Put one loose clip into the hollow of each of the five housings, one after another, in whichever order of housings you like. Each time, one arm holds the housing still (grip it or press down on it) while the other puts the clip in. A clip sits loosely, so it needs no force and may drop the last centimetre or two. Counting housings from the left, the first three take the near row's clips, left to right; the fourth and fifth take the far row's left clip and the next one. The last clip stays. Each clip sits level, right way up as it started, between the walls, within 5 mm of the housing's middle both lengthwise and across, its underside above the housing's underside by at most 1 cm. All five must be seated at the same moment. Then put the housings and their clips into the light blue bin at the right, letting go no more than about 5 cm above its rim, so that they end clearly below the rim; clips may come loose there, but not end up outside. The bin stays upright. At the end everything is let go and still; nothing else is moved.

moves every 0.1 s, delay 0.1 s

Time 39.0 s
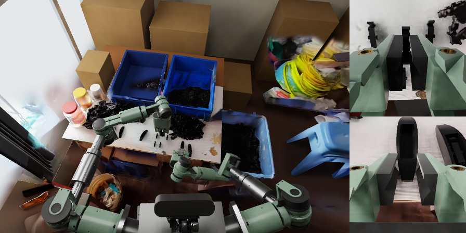C556 R514795385510570570599500486018e570771341 L483788409500600500599500483006e417710374

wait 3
L520501491e516501497
L563505467500499500500e553502488
L591508446500499500500e577502477
L573507451e562502477
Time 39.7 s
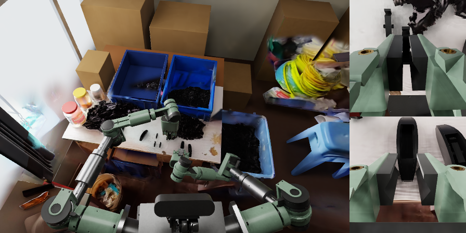C556 R514795385510570570599500486018e570771341 L500789401500600500599500485006e428710372

L531503477e525501489
L505501496
hold
hold
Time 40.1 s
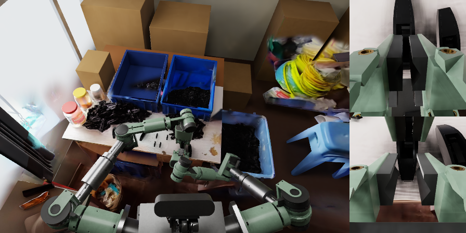C556 R514795385510570570599500486018e570771341 L514790391500600500599500484006e442711367

hold
L499500500500499500500
L499501500
L499502500
L498502499
L498502499500499500500
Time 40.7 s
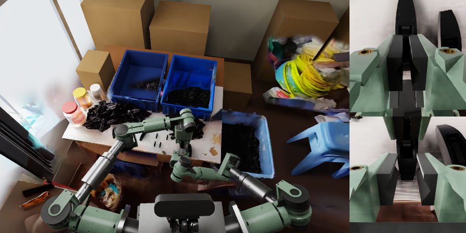C556 R514795385510570570599500486018e570771341 L513790392500600500599500485006e442710367

L499502500e497494502
L500502500e498493502
L500502499
L500503499
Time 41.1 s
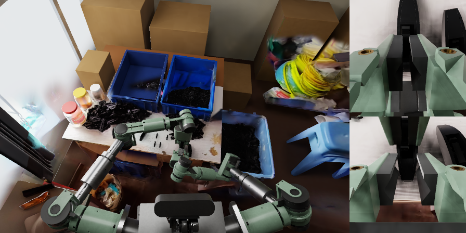C556 R514795385510570570599500486018e570771341 L513792391500600500599500486006e441709368

L500502499
hold
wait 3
L500500500500500500514
L500500500500500500511
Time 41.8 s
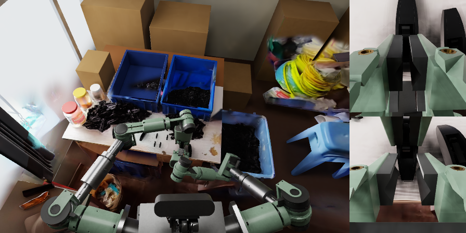C556 R514795385510570570599500486018e570771341 L513792391500600500599500486007e441709368

L500500500500500500508
hold
hold
hold
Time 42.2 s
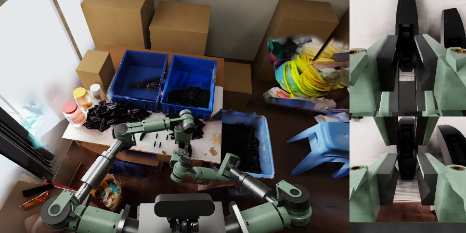C556 R514795385510570570599500486018e570771341 L513792391500600500599500486015e441709368

L500495500
L500489500
L500488500500500500516
L501488500500500500516
L501493500500500500511
hold
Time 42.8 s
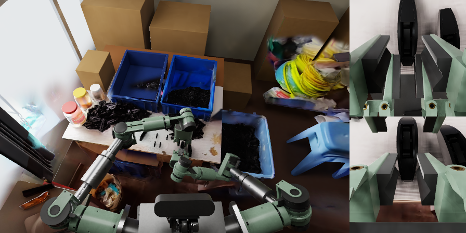C556 R514795385510570570599500486018e570771341 L513788391500600500599500486029e441707368

hold
hold
L493500504e492501503
L476501516499500499500e476504510
L454501530e455507516
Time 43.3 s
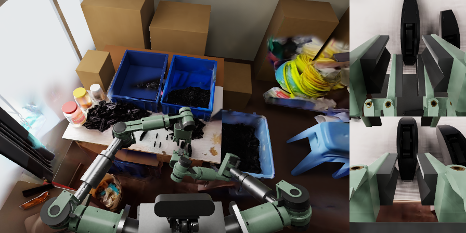C556 R514795385510570570599500486018e570771341 L511787393500600500599500485030e437707369

L431502540498499498500e437510518
L412503544e420513516
L397504542499499499500e412513509
L388504536e407512500
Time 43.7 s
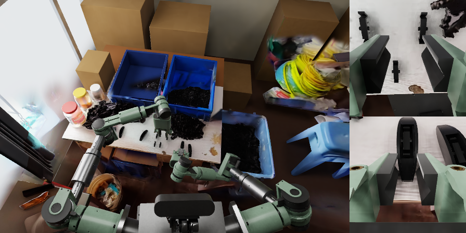C556 R514795385510570570599500486018e570771341 L479788409503600498599497485030e410711374

L386503527501499500500e409509491
L392501518502499501500e417506484
L405499510502499502500e431503481
L426498505501499502500e449500482
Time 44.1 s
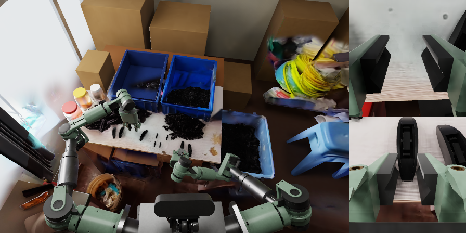C556 R514795385510570570599500486018e570771341 L431788418502600500599498485030e374714370

L456499501e471500488
L484499500e489500495
L497500500
hold
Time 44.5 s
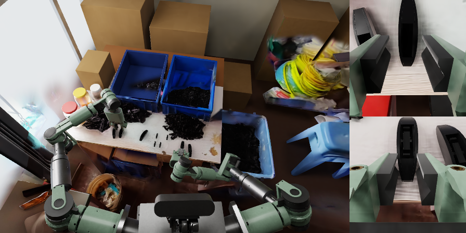C556 R514795385510570570599500486018e570771341 L415788418501600500599500486030e362715365

hold
hold
R500500500500500500514 L501505500
R500500500500500500514 L502509500501501501500
R500500501500500500511 L502511500
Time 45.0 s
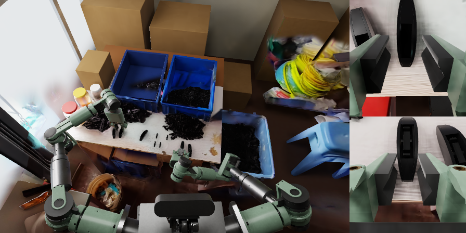C556 R514795385510570570599500486024e570771341 L416789418501600500599499486030e362715365

L502512500500501500500
L501510500
L500508500
L500508500
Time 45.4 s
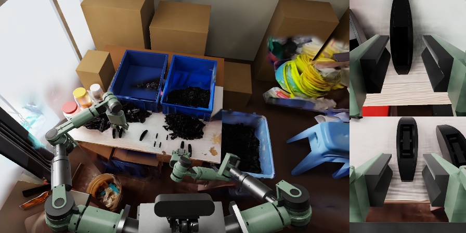C556 R514795385510570570599500486029e570771341 L417793418501600501599499484030e362717365

L500508500
L500507499
L500505500
L500502500500500500495
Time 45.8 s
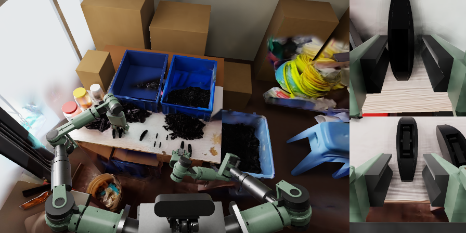C556 R514795385510570570599500486029e570771341 L417796418501600501599499484030e362719365

L500501500500500500495
L499501500500500500493
L500500500500500500493
L500500500500500500493
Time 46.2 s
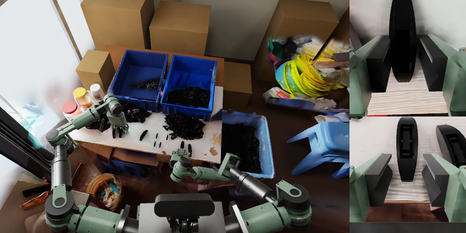C556 R514795385510570570599500486029e570771341 L417796418501600501599499484023e362719364

L500500500500500500493
L500500500500500500493
L500500500500500500495
L500500500500500500495
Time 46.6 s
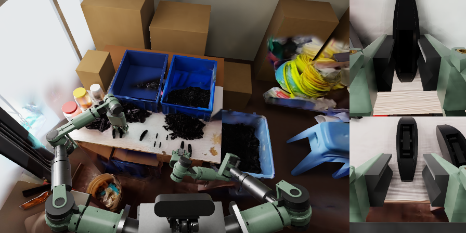C556 R514795385510570570599500486029e570771341 L417796418501600501599499484018e362719364

L500495500500500500506
L500491500
L500494500
R500495498 L500493500
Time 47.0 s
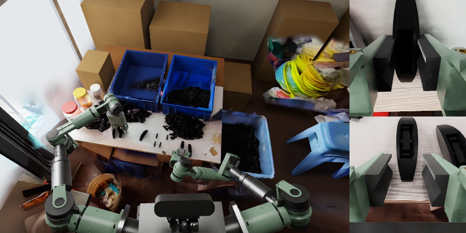C556 R514795385510570570599500486029e570771341 L417795418500600501599500484018e363718365

R499489495 L500491499
R499492497 L500493500
R499492497 L500493500
R499488495 L500491500
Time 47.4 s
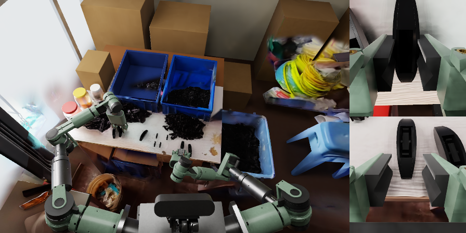C556 R514793384510571570599500486029e569770341 L417792418500600500599500484018e363717365

R498491497 L500493500
R498492497 L500493500
R499489496e493498496 L500491500
R499492497e494500495 L500493500
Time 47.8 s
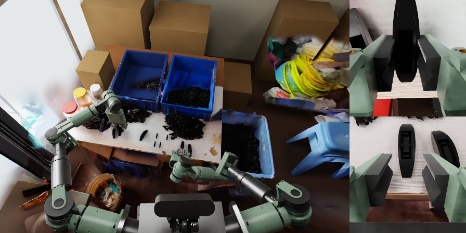C556 R513789382510571570599499486029e566768341 L417789418500600500599500484018e363715365

R499497499 L500498500
hold
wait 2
L510500500e508501503
L538502497499498499500e527503510
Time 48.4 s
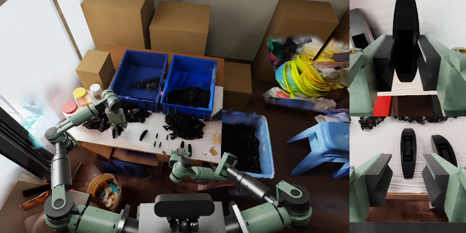C556 R513787382510571570599500486029e565768341 L417788418500600501599500484018e365715366

L572504491499496499500e551506517
L598503483499495499500e572507518
L612502472499494500500e586507514
L617501459500495500500e593505506
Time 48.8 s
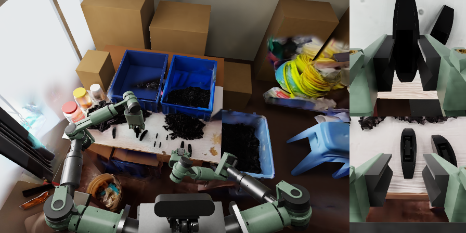C556 R513787382510571570599500486029e565768341 L450789413502600499600498493018e387717372

L609499451501495500500e589502497
L593498450501496501500e580500490
L571498456501498501500e563499488
L542499471e538499490
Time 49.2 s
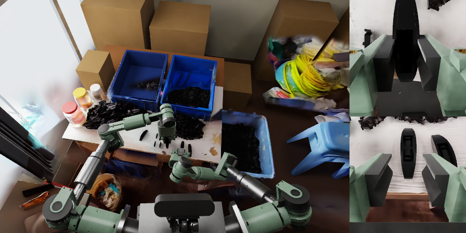C556 R513787382510571570599500486029e565768341 L494788394501600500600499501018e421718373

L515499489e513500496
L502500498
hold
hold
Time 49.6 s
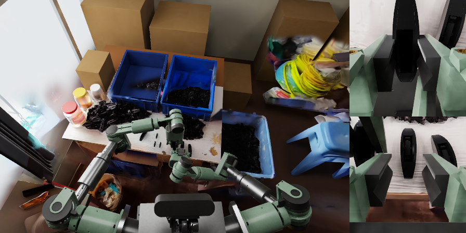C556 R513787382510571570599500486029e565768341 L501788389501600500600499501018e429718371

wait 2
L500505500
L500510500
L500512500
L500513500
L501512499
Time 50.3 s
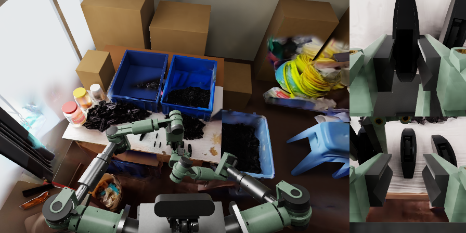C556 R513787382510571570599500486030e565768341 L501792390501600501600499502018e429720370

L500511499
L500507500
L500505500e499496501
L500504500e498495502
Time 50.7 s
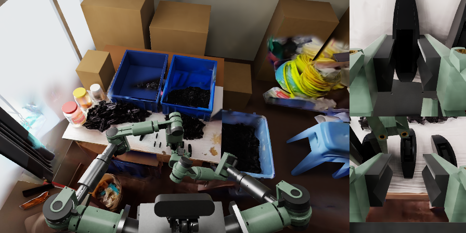C556 R513787382510571570599500486030e565768341 L501796390500600501600500502018e428722370

L500502500500499500514
L500501500500499500514
L500501500500500500511
hold
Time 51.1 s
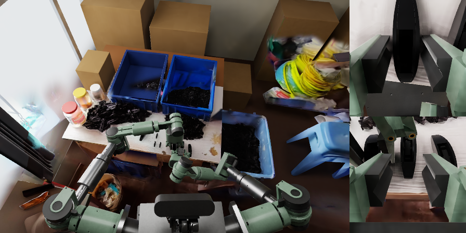C556 R513787382510571570599500486030e565768341 L501796390500600501600500502030e428721370

hold
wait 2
L500494500
L500488500
L499486500
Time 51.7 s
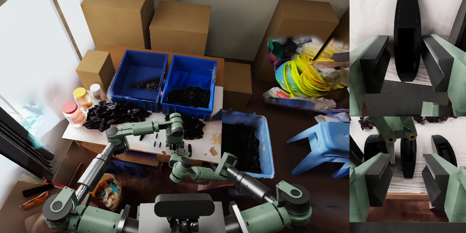C556 R513787382510571570599500486030e565768341 L501796390500600501600500502030e428720370

L499486501
L500486501500500500495
L500486500500500500495
L500492500500500500493
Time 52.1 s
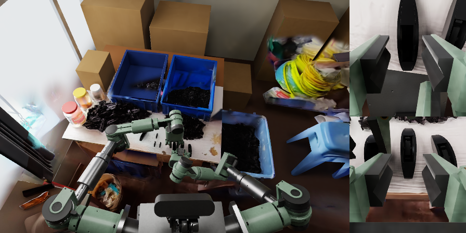C556 R513787382510571570599500486030e565768341 L501790390500600501600500502028e428717371

L500498500500500500495
hold
hold
hold
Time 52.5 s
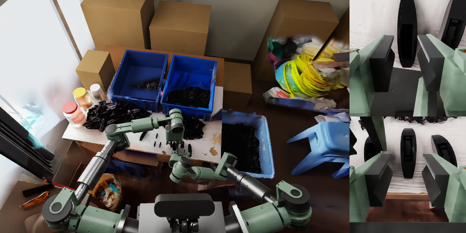C556 R513787382510571570599500486030e565768341 L501788390500600501600500502022e427717371

hold
L488501504500503500500e490504502
L462503513500511500500e466511506
L443505518500515500500e449516507
L451505515500511500500e457513504
L478502506500504500500e482505501
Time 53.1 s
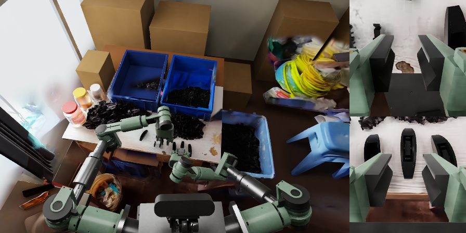C556 R513787382510571570599500486030e565768341 L484789395500600501599500486022e415720373

L496501501
hold
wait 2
R493502500501497500500e502497505
R478505499501490500500e504490515
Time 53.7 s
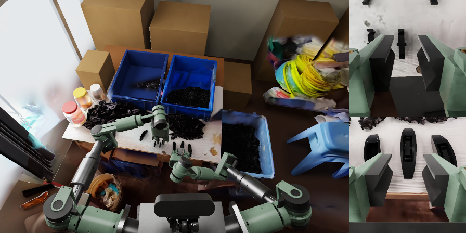C556 R512787381510571570599500487030e565767341 L481789396500600501599500484022e410721373

R471509497500486500500e505484522
R479508497499489499500e504486518
R492503499500495499500e501494508
hold
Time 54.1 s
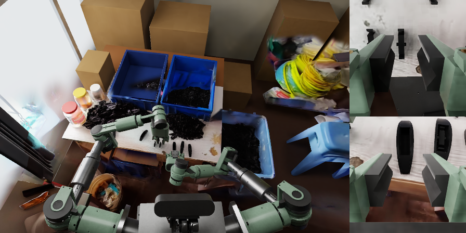C556 R503790380499571570600499502030e566763347 L481789396500600501599500484022e410721373

hold
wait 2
R500502501 L499504498500500500495
R500503502 L497509497500500500495
R500503502 L496511498
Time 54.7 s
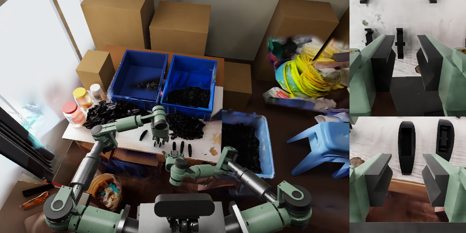C556 R503790380498571571600500503030e567763347 L481790395501600501599500484019e410722373

R500503502e500510489 L496511498
R500503502e500512487 L498509498
R500504502 L500508499
R499504501 L500506500
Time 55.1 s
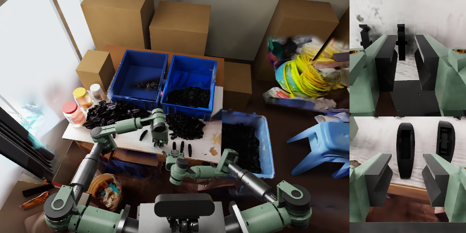C556 R503792382499570571600499502030e567765345 L480795394501600501599499484017e409725372

R500503501 L500505500
R500503502 L501503499500500500495
R500502502e500507491 L500501499500500500495
R500502501e500508490 L500500500500500500494
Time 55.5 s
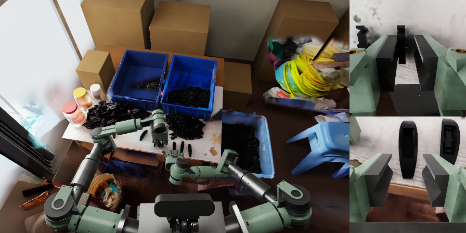C556 R503793383499570571600499503030e568766345 L480796394501600501599499484014e408726372

R500503501 L500500501500500500495
R500502501 L500500500500500500495
R501502501 L500500500500500500495
R500502501 L500497500500500500495
